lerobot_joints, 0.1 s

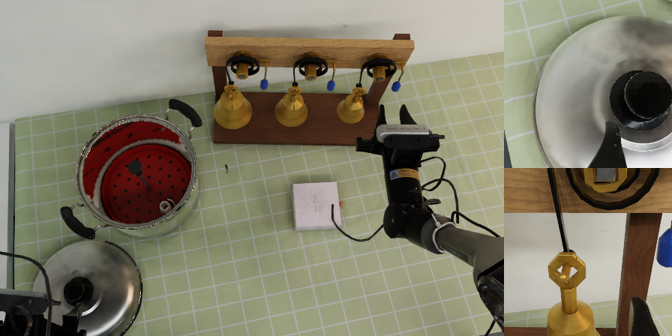R joints 21 106 -41 35 -56 -17, 457 -247 159, 97 -17 -18, -17 -99 2, 32. L joints 58 67 -30 -41 56 97, 202 388 121, 54 -15 -83, -26 -97 0, 58. Camera 95 74 987, 33 -5 -94, -15 -99 0
{"right_j1.pos": 20.6, "right_j2.pos": 105.6, "right_j3.pos": -40.7, "right_j4.pos": 34.9, "right_j5.pos": -56.3, "right_j6.pos": -17.4, "right_grip.pos": 32, "left_j1.pos": 58.2, "left_j2.pos": 67.1, "left_j3.pos": -29.9, "left_j4.pos": -40.9, "left_j5.pos": 56.5, "left_j6.pos": 96.8, "left_grip.pos": 58}

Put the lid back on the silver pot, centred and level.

{"right_j1.pos": 20.6, "right_j2.pos": 105.6, "right_j3.pos": -40.7, "right_j4.pos": 34.9, "right_j5.pos": -56.3, "right_j6.pos": -17.4, "right_grip.pos": 33, "left_j1.pos": 56.2, "left_j2.pos": 68.3, "left_j3.pos": -29.2, "left_j4.pos": -42.2, "left_j5.pos": 53.9, "left_j6.pos": 96.8, "left_grip.pos": 58}
